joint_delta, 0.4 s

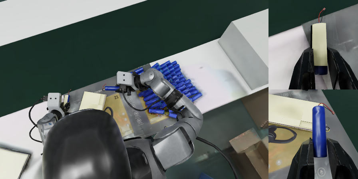R joints -25 -40 15 -11 13 32 55, 287 -76 98, 29 75 -59, 94 -33 5, 18. L joints -22 19 4 -2 10 56 -34, 339 165 11, 64 -28 -72, -37 -93 3, 18. Camera 8 -55 764, 35 -12 -93, -36 -93 -2

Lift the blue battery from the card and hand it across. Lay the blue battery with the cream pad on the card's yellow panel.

R493498483514506481513482 L533519432309507618458482
